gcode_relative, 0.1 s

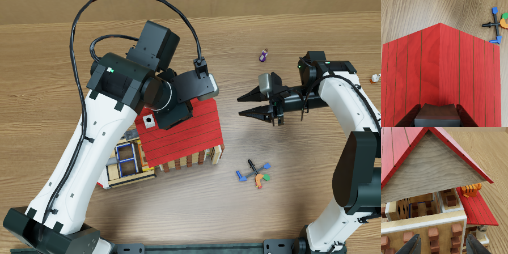R 336 -100 202, -1 96 -28, 100 1 -1, 34. L 302 37 281, 15 -43 -89, -95 -31 -1, 24. Camera 34 36 906, 34 -1 -94, -3 -100 0

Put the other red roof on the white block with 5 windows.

T1 G91 G1 X0.0 Y0.0 Z0.0 A0.0 B0.0 C0.0 S33.2
T2 G91 G1 X-0.3 Y-0.1 Z-4.5 A0.0 B0.0 C0.0 S0.0
